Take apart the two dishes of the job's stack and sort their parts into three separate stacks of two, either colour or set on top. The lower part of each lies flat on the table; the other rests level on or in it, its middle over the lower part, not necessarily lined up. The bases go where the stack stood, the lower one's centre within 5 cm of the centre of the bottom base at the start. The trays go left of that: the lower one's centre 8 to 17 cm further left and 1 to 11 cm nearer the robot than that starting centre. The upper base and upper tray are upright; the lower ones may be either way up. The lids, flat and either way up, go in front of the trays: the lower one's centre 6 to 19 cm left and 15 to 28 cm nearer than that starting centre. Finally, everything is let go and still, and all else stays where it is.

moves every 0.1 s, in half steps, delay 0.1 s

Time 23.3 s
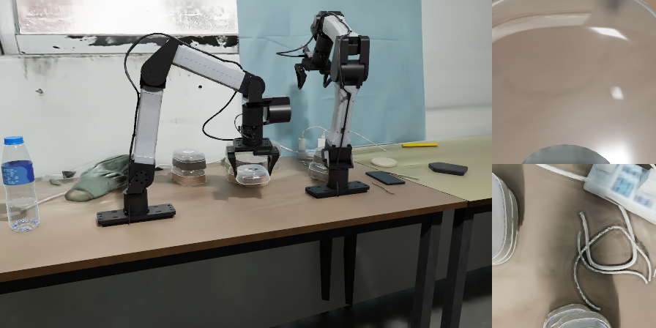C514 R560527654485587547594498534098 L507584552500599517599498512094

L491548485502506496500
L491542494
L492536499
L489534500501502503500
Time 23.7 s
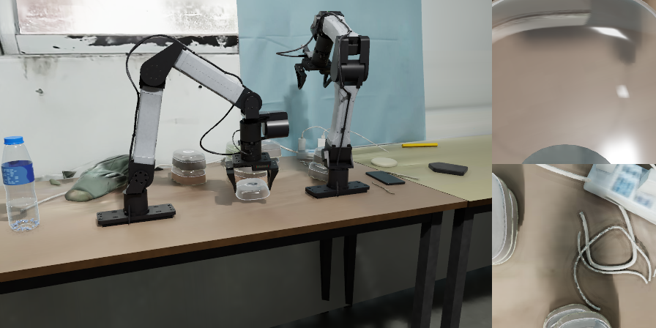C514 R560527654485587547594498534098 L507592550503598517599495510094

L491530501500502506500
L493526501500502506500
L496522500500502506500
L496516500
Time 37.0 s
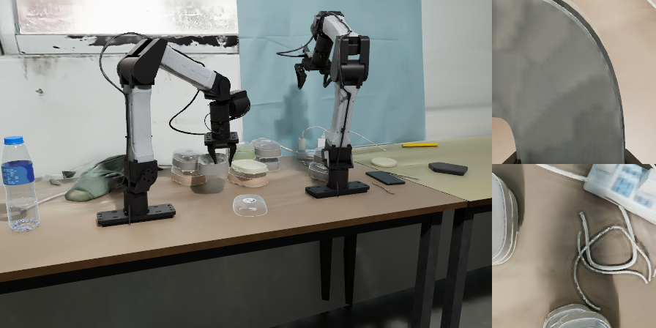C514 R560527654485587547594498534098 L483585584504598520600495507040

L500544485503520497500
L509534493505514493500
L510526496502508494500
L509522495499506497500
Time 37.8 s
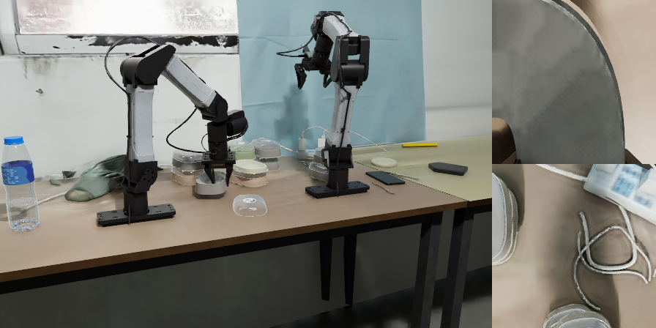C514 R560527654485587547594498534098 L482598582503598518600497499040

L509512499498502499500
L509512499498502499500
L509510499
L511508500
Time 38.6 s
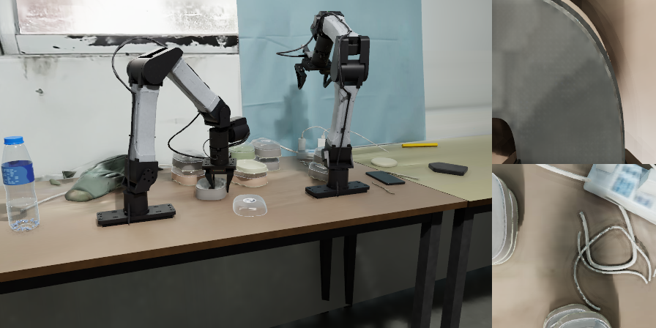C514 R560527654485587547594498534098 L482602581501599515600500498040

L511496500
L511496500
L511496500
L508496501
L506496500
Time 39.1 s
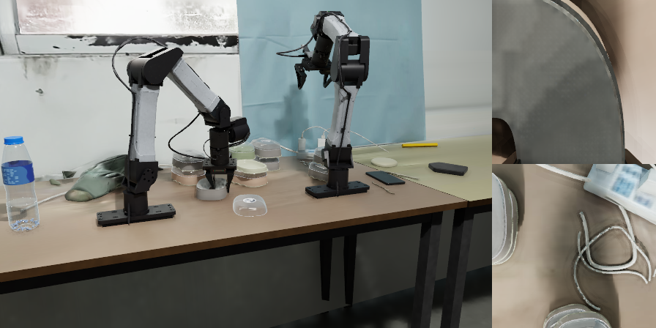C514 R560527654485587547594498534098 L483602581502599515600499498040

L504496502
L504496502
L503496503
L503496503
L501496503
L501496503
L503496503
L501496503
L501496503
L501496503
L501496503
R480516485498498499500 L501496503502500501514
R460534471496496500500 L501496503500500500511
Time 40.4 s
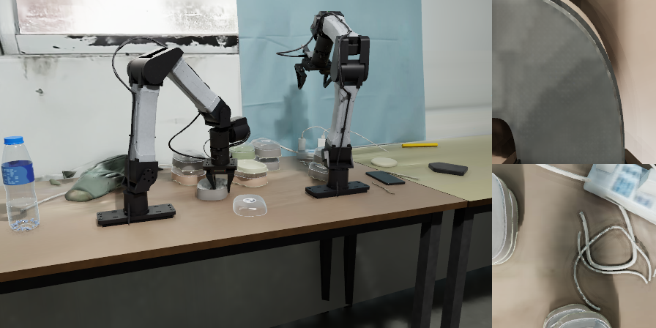C514 R559528654484587546594498535098 L483602581502599515600498497045

R453542461 L503496503501500498506
R454542460496500500500 L501490503
R453544457494502500500 L500486500503500497500
R451548456492502499500 L500480500
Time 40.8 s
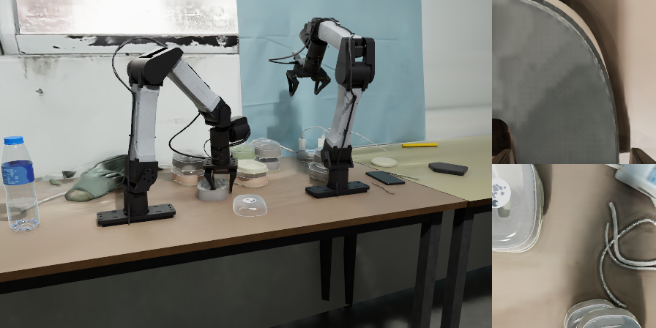C514 R549535647481589542591500541098 L483601581503599516600498497051

R470534473494506500500 L498482499
R472534473496506500500 L496480498503500497500
R465538469496504498500 L496474498504500495500
R453548457492500499500 L497468497504500495500
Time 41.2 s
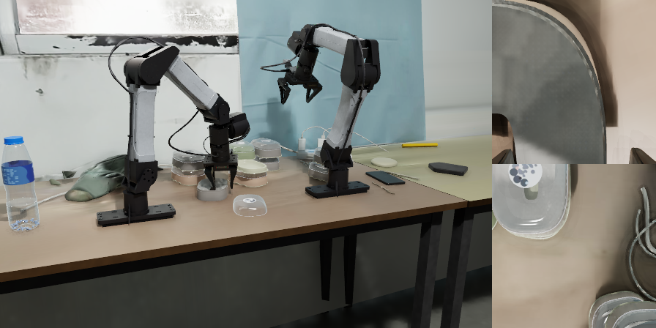C514 R542541642480590538590501544098 L484598582506598519600495497051

R470534473494504500500 L495478496
R472534473494506500500 L497478497503498497500
R463540470494502498500 L498470499505498493500
R452550459492500499500 L498460499507498492500
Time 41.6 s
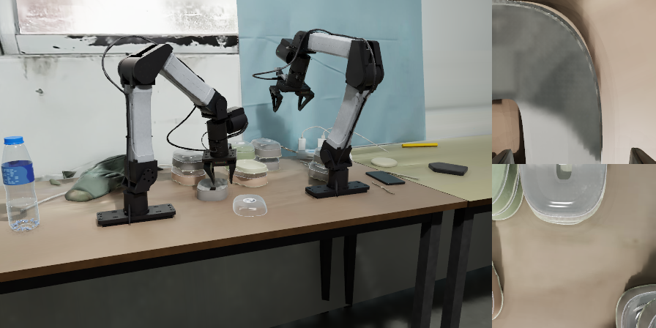C514 R534547636480592533588502547098 L484594582508598521600492497051

R470536473494504498500 L497472497505498493500
R470538473493504497500 L490468498
R462544471493502497500 L484462498
R451556462489498495500 L483448500500498500500
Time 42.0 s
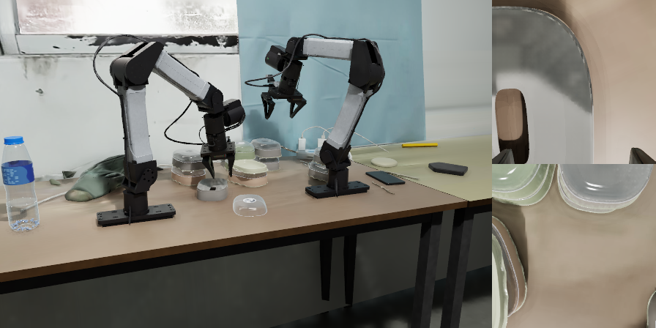C514 R527553630478593529587504550098 L482588581510597522600491497051

R469542475493502495500 L491458505
R468542472493504495500 L468470504502498501540
R461544469493502497500 L440480499500498504540
R451556461491500496500 L420480495502498505526
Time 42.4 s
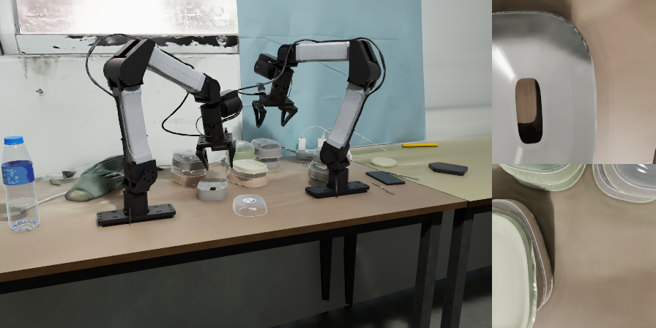C514 R519559624478594525585506553098 L479581582510597524599490498090

R470544473493502495500 L440492493500500504508
R471544471493502495500 L434510486497502507500
R463546470495502496500 L424520484495502511500
R457554463493500495500 L412520482495502511500
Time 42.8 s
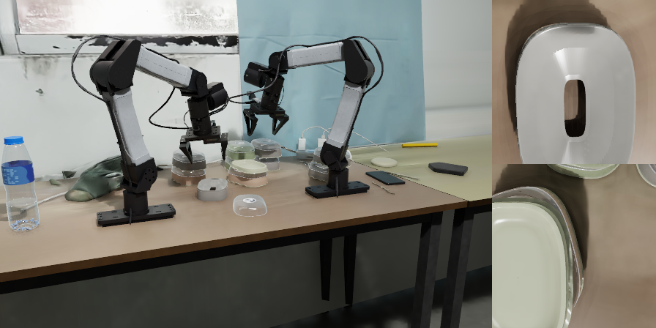C514 R512565619478595521583507555098 L469578582510596527600490499097

R473546472494502493500 L435516484496504509500
R482542480496504494500 L444518484494506509500
R485540485 L449522481493504508500
R489542485 L449522481493504508500
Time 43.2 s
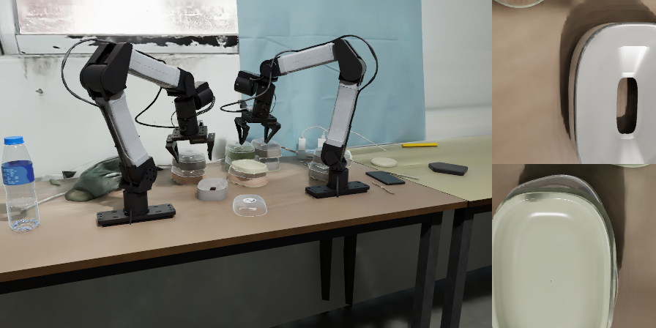C514 R506572615479596518583508555098 L460577582508596529600493498097

R494540489 L458520481491504505500
R495534491 L464520481491504505500
R497528492 L469522481491502505500
R499526493500502496500 L471522482492502503500
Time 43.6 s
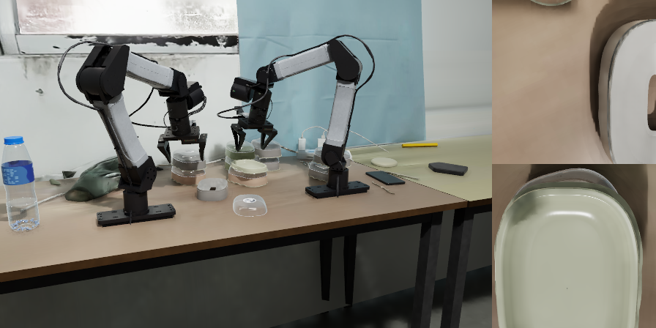C514 R504576613479596517583508555098 L455577582507595529600494497097

R500526496 L471522482492500503500
R498526495 L473520480492502503500
R499526493 L477520482490502503500
R502520494 L482522482490500504500
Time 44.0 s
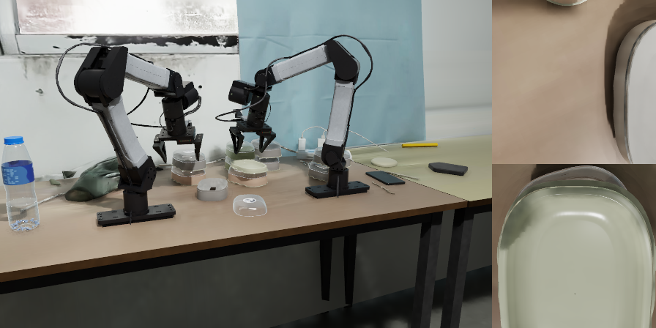C514 R503578612479596517583508555098 L452577581507595530600494497097

R505516498 L488522482490500503500
R505514498 L490522481490500503500
R505512498 L490522483490500503500
R505512498 L490522483490500503500
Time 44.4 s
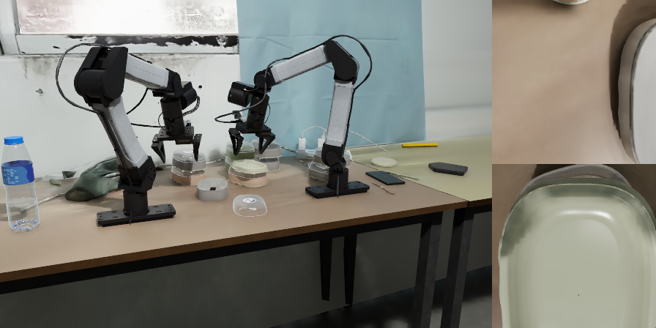C514 R503579612479596517583508555098 L452577581507595529600494496097

R504512500 L490522483490498503500
R504510500 L495516487493498501500
R504506502 L497510492
L497506497
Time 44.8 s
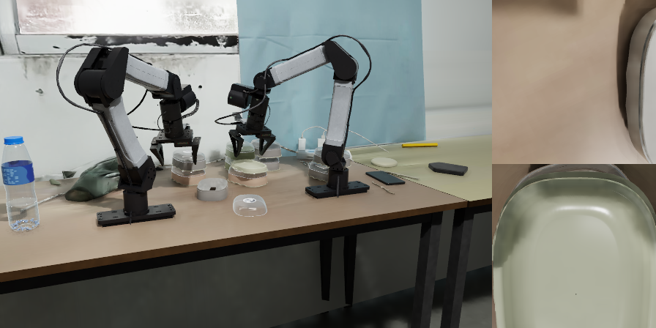C514 R504580612481597517584507554098 L451579579506596526600495497097

L499502497
hold
hold
hold
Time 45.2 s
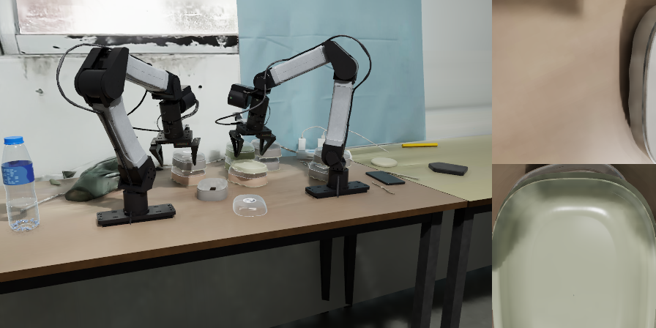C514 R504580612481597517584507554098 L450580579506597526600495497097

hold
R501512498497502497500
R501522498496504494500
R501528498495502491500
R501526498495502491500
R501516498498500495500
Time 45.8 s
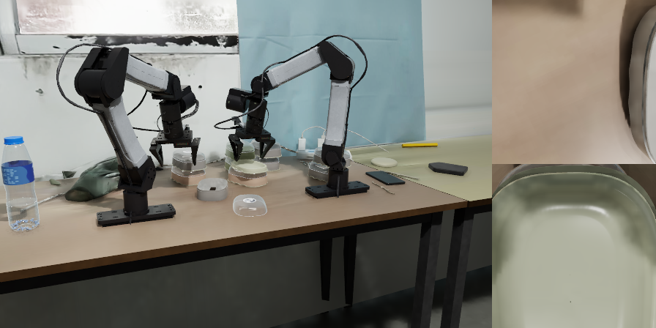C514 R504584612486598516585503553098 L450580579506597526600495497097

R498512499497500497500
R498512499497500497500
R498510499
R498510499497500497500
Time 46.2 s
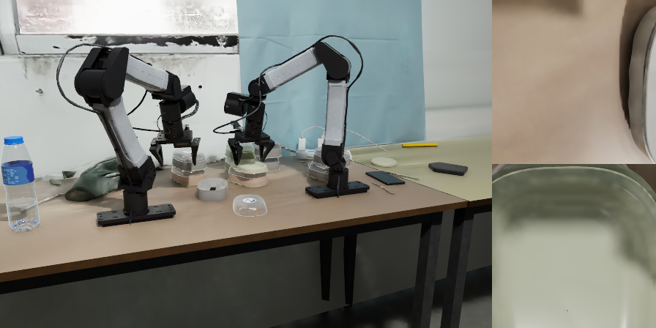C514 R504587612489598515585501553098 L450580579506597526600495497097

R498510499
R498512499497500497500
R498512499
R501510498
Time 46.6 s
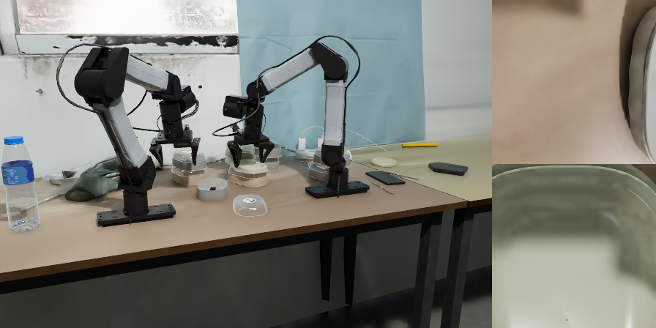C514 R504589612491599514585500553098 L450580579506597526600495497097

hold
hold
hold
hold
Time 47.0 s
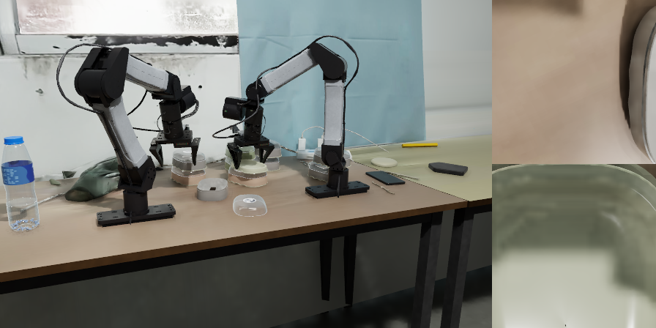C514 R504589612491599514585500553098 L450580579506597526600495497097

R498498499498500499495
R498498499498500499495
R498498499498500499492
R498496499500500500492
R498496499500500500492
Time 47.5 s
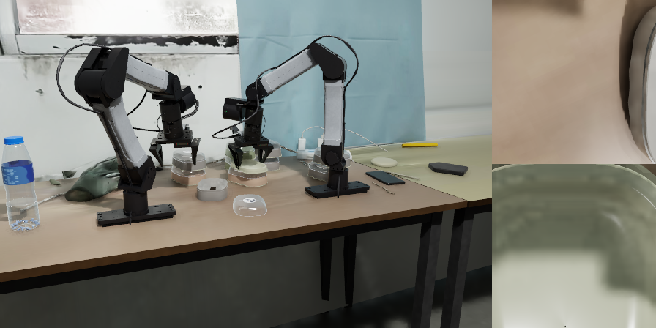C514 R504590612491599514585500553089 L450580579506597526600495497097

R498496499500500500492
R498496499500500500495
R496496500500500500495
R496488500500500504506
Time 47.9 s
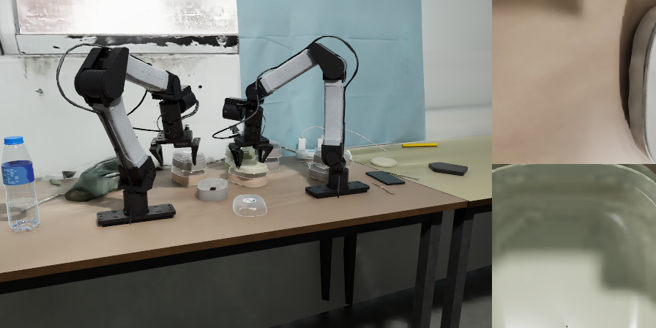C514 R504590612492599514585500553088 L450580579506597526600495497097

R493478501501500507500
R493464501504500512500 L515476511500494500500
R490450503505500519500 L530452521498486499500
R488452504505500519500 L531450525503486499500
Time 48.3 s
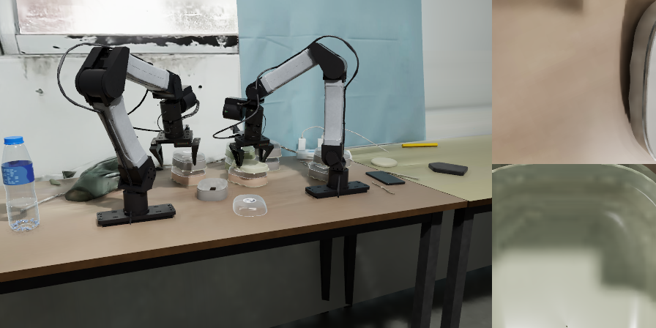C514 R505588612490599514585501553088 L452577579504597522600496499097

R501448507505500515500 L541462538505478498500
R514446512503502508500 L552478543503472499500
R515440515503500508500 L556482547501468498500
R527436524506500511500 L556486547501464498500
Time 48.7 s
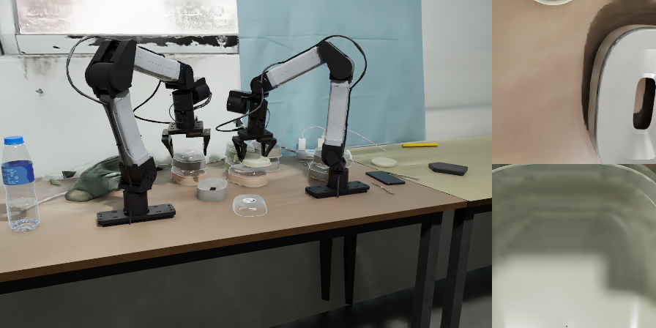C514 R507582612489598514585502552088 L461573585503597522600495508097

R546440530507498509500 L556486549503460499500
R553446530506496507500 L553488545503464499500
R560454529507494505500 L551490545503462499500
R565460526507494503500 L553490545503460497500
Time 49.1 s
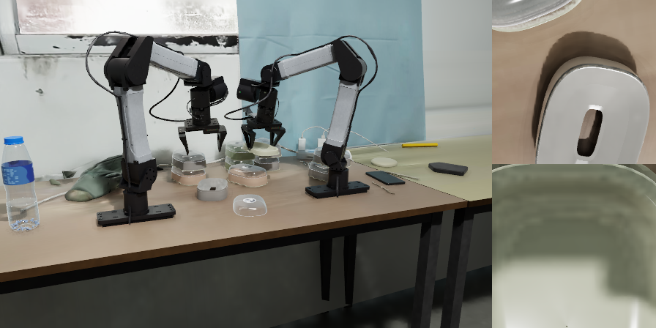C514 R516574616488598516586502550088 L470572592500598521597495524097

R564464524507492503500 L550492542503464497500
R570468524506492500500 L552492543503462497500
R576474525505492498500 L554492543501462498500
R571478522505492498500 L552492543503464499500
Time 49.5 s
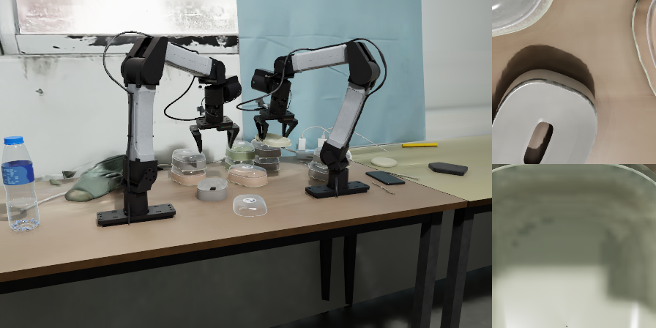C514 R527567621488597519587502549088 L479571599497598520591494541097

R570476520505490498500 L555496544503464497500
R572474521505488498500 L559496546503464497500
R567474521505488498500 L557496545503466497500
R564468522506486500500 L559506546503466499500
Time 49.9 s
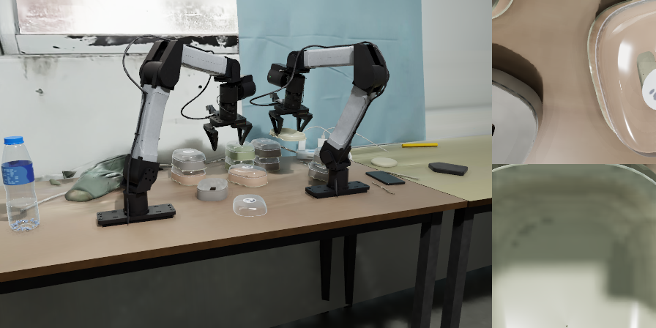C514 R540564624490598520588499548088 L489571606496598518583494555097

R562464523508486501500 L559512546503466499500
R555460525510486502500 L559518546503470497500
R534468518509484504500 L539514531503478499500
R527472513509484504500 L523522518503484499500
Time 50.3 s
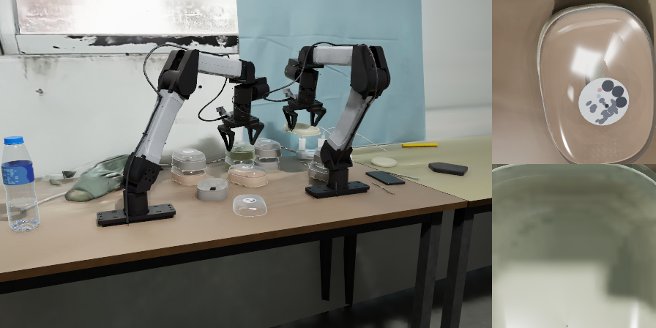C514 R551560628492597521588497548088 L498574613494598517574493567097

R526476511507488503500 L513526512502488501500
R528474511507490503500 L511532509502492501500
R523474512507490503500 L511536509502494501500
R517478511507490503500 L509534506
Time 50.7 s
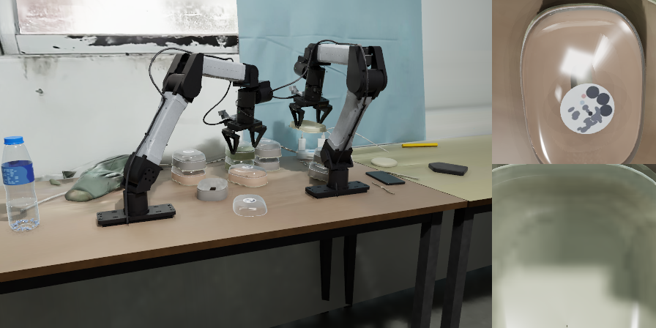C514 R556558630492597521587497549088 L500576614495598518571491570097

R513480510507490503500 L502534501
R512482507507492503500 L501538498498498506500
R512482507506492502500 L501538498498498506500
R512482507506494502500 L501538498498498506500
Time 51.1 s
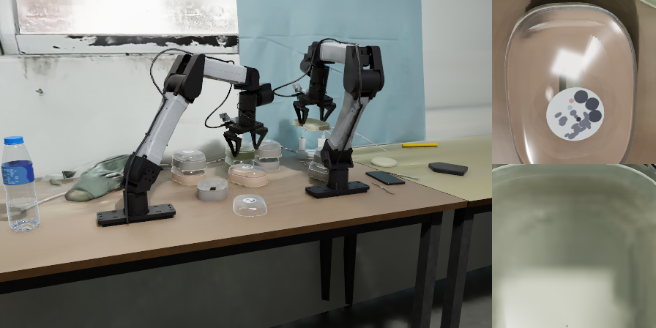C514 R558557630491597521586497550088 L501579615495598518570491571097

R510482508507494503500 L501534498498498506500
R504486506506494502500 L499528497498498506500
R500488504506494502500 L499524497
R498490504506494502500 L499520497
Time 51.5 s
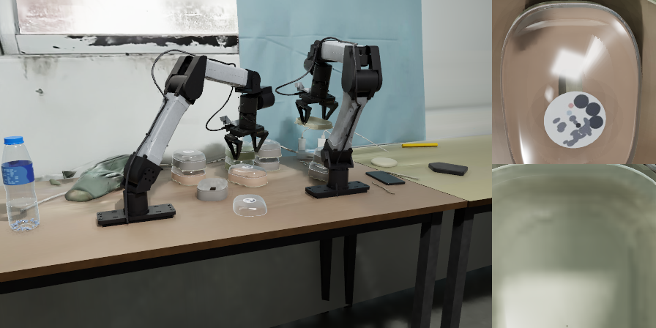C514 R560556631491597522586496551088 L501581615495598517569491572097

R498490504506496502500 L499520497
R498490504506496502500 L499520497
R498490504 L497516497
R499492502 L496510498
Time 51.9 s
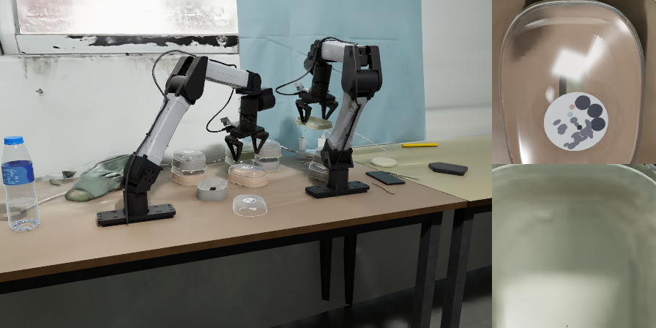C514 R560555631490597522585496552088 L501583614493598516569493572097

R499492502 L497504501
R499494502
R499496502
hold
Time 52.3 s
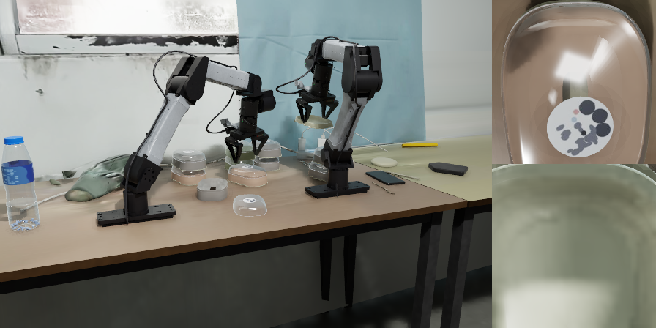C514 R560555631490597524585496553088 L501583615493598517569493572097

hold
L505512504
L508522507500502500500
L506534507497502503500
L502538501495502507500
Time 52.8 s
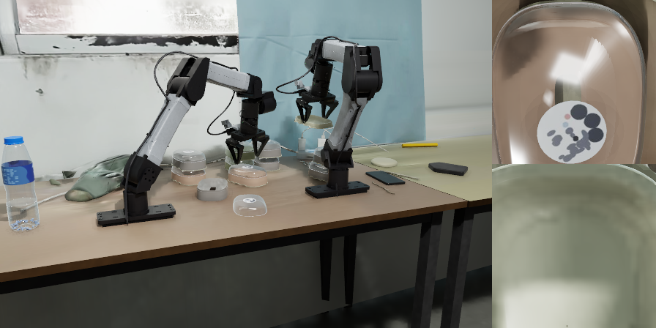C514 R560555631489597524585496553088 L502586616492598517569493572097

L500536500495502507500
L502534501496502505500
L502530501
L500528500497502503500
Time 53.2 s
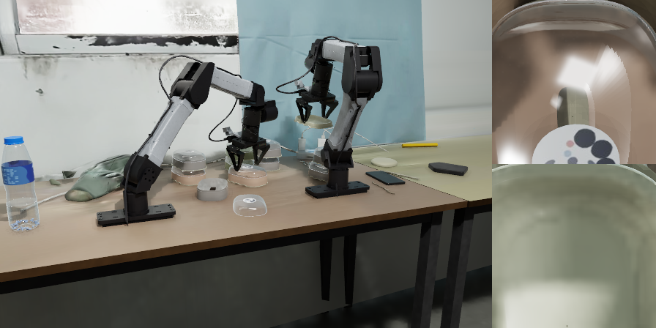C514 R560555631489596524585496553088 L502592616490598514569497572097

L499522497496502505500
L501516498
L502508501
hold
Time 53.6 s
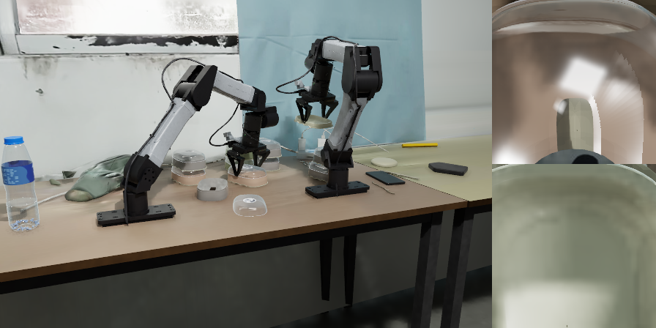C514 R560555631489596524585496553088 L502596615487598513569500572097

L504498502
L504498502
L502498501500502500495
L504496502498502499495
L504496502499502497492
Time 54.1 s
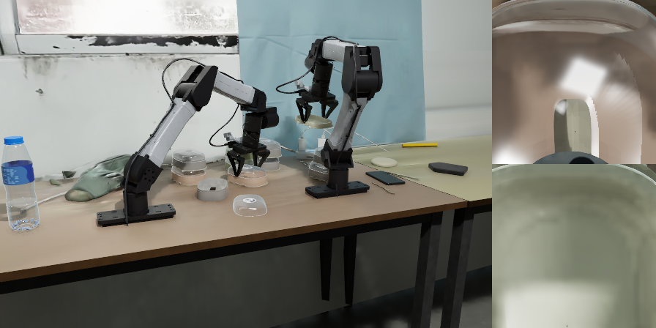C514 R560554631489596524585496553088 L502596615487598513569500572095

L505496504501502498492
L504496502501502498495
L502496501501502498495
L503482503502502496506
